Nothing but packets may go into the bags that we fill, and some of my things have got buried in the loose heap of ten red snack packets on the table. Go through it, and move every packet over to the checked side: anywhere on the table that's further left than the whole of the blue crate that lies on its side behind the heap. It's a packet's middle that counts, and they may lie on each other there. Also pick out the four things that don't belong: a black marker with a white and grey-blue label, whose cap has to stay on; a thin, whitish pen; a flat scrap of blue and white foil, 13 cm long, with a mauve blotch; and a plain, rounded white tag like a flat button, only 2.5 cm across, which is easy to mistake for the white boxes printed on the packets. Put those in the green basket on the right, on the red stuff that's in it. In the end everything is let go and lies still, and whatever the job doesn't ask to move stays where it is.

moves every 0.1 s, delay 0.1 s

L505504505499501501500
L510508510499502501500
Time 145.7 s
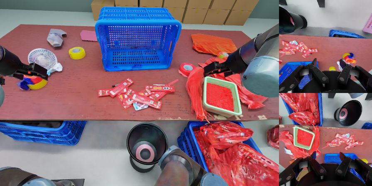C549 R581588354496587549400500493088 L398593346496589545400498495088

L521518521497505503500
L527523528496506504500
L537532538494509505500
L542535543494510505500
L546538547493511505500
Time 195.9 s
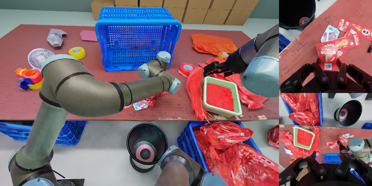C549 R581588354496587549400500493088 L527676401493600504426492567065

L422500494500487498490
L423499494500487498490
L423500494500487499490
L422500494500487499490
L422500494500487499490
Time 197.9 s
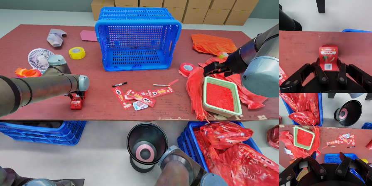C549 R581588354496587549400500493088 L397680386500600501400500497065

L500513498500500500524
L499508499500500500524
L500504498500500500524
L500502499499500500515
L500502499
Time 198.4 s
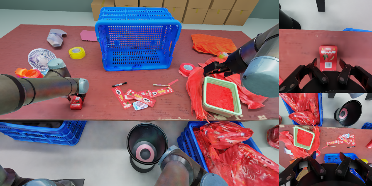C549 R581588354496587549400500493088 L396685386500600501400500497087

L500502499
L499502499
L499502499
hold
hold
hold
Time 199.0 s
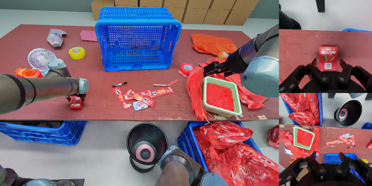C549 R581588354496587549400500493088 L396685386500600500400500497088

hold
L501493500
L503487500500499500500
L519476502501495500500
L534471503501491500500
L556476505501485501500
L566485506501482501500
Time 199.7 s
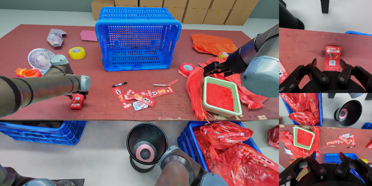C549 R581588354496587549400500493088 L404678386500600500401500489088

L575494507502480500500
L575496507502481500500
L576498507502481500500
L577499506501480500500
L575499506501480500500
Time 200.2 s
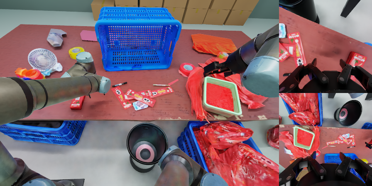C549 R581588354496587549400500493088 L436675390499600502408500460088

L575499506501480500500
L575499506501481500500
L576499505501480499500
L576499506501480499500
L576500506501480500500
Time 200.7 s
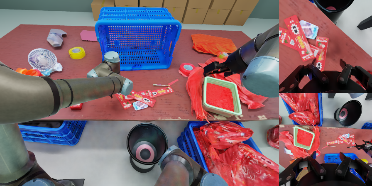C549 R581588354496587549400500493088 L470675394499600503425502434088

L575500506501481500500
L576501505501481500500
L567505505501482499500
L560509504501484500500
L537513503501490500500
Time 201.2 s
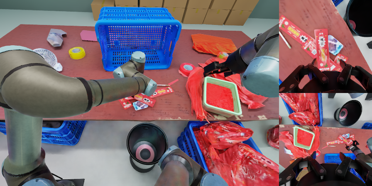C549 R581588354496587549400500493088 L502676398499600504448503415088

L523513501501495500500
L507509500
L504504499
hold
hold
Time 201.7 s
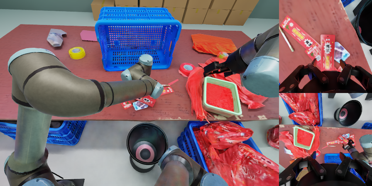C549 R581588354496587549400500493088 L510680399498600505454504411088

L501506500
L501512500
L501522501
L501527501
L500525501
L500520501
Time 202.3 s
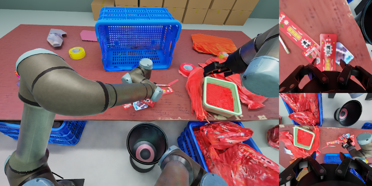C549 R581588354496587549400500493088 L511687399498600505454504411088

L500510501
L500505500
L499501500500500500464
L499501500500500500464
L500500501500500500467
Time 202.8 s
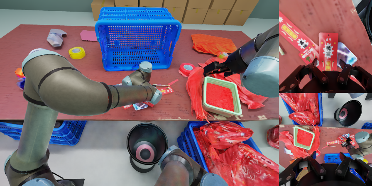C549 R581588354496587549400500493088 L511691399498600505454504411077

L500500500500500500484
L500495500500500500482
L500490500500500500483
L500478500500500500460
L501468501500500500460
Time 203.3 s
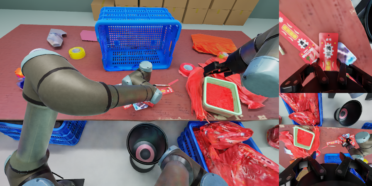C549 R581588354496587549400500493088 L511690399498600505454503411065

L501470501500500500460
L500477501
L500488501
L500493501
L501497501
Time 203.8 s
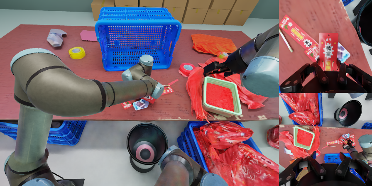C549 R581588354496587549400500493088 L511681399498600505454503411065

L500498501
L500498501
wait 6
L497494500
L493489500500502500490
L473486500500507500490
L455488500499512501490
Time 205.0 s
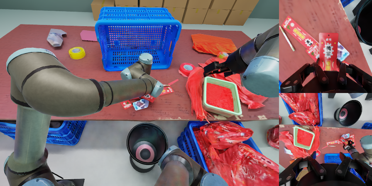C549 R581588354496587549400500493088 L509678400498600505453504412065

L435491501499517501490
L429494501499519501490
L423498501499520501490
L423499501498520501490
L423499501498520501490
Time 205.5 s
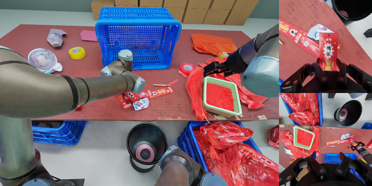C549 R581588354496587549400500493088 L479674399498600504431502428065

L423499501498520501490
L423499501499520501490
L423499502499521501490
L423499501498521500490
L423499501498520500490
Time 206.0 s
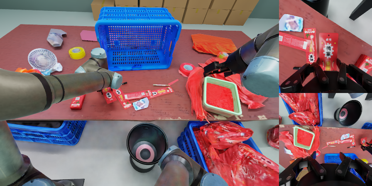C549 R581588354496587549400500493088 L445673399498600503412499453065

L422499500498520500490
L423499501499520501490
L424502501498520501490
L426506501498520501490
L441516501498516500490
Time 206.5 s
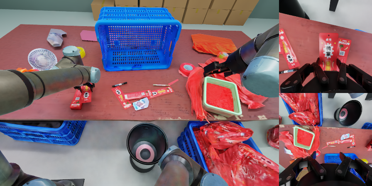C549 R581588354496587549400500493088 L410673398498600501401498483065

L457524500499512500490
L480526500499505500490
L492522499
L500514499499500500523
L500509498500500500523
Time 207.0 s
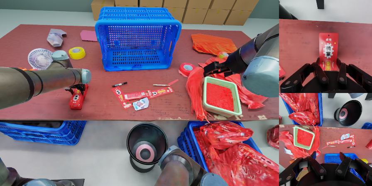C549 R581588354496587549400500493088 L395681398498600500400498496065

L500504498500500500523
L500504499499500500515
L501502499
L501502499
L501502499
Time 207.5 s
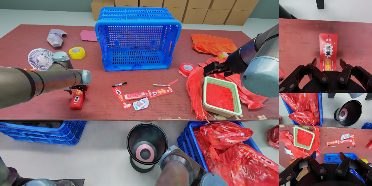C549 R581588354496587549400500493088 L395682398498600500400498497088

hold
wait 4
L501494500
L503488500500501500500
L518480500500507500500
L533476501501513500500
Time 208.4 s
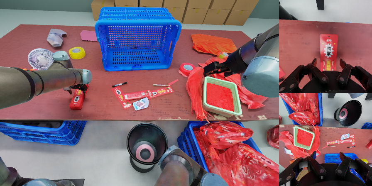C549 R581588354496587549400500493088 L396680398498600499400498498088

L554481502500522500500
L564489503500526500500
L572497504499529500500
L572500503500528499500
L572502503499529499500
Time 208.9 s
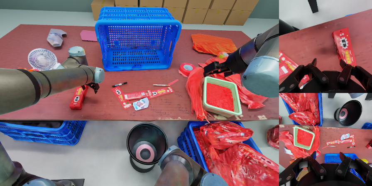C549 R581588354496587549400500493088 L425675400498600500407498537088

L573502503499529499500
L573502503499529500500
L573503503500529500500
L572503502500529500500
L572503503500529500500
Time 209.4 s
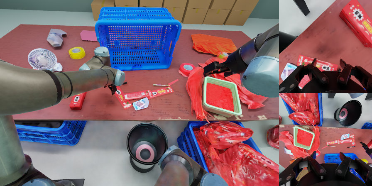C549 R581588354496587549400500493088 L455676402499600500430499571088

L572503503499529500500
L572504503499529500500
L564508502499525500500
L555512501500522500500
L534514501500514500500
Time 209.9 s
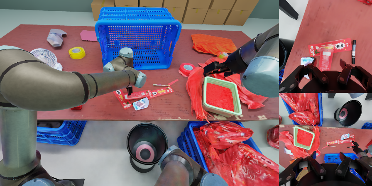C549 R581588354496587549400500493088 L486678405499600499466500594088

L520514501500508500500
L505509501
L503504501
hold
hold
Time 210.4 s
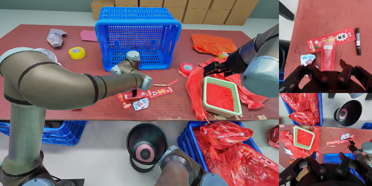C549 R581588354496587549400500493088 L493682406499600499475500597088

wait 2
L497506500
L495511499
L492521499
L491526499
L494526499
L497521499
L499511500
